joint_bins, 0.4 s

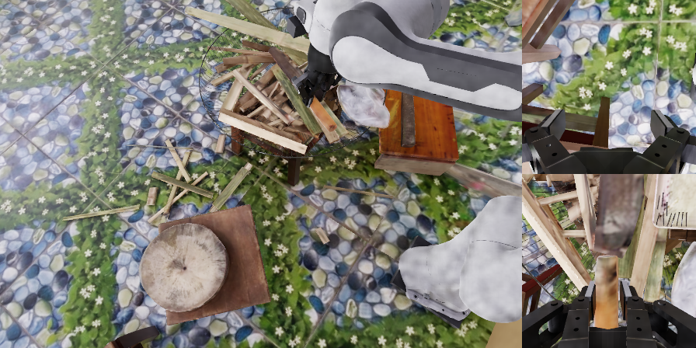R joints 7 -15 -13 -118 1 105 -28, 484 -333 423, 4 8 -100, -40 -91 -9, 23. L joints -1 -41 -1 -154 1 111 44, 322 274 317, -2 2 -100, -100 2 2, 85. Camera 321 63 987, 24 -30 -92, -80 -60 -2

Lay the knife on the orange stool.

127 127 128 127 127 128 128 0 128 128 128 128 128 128 128 255
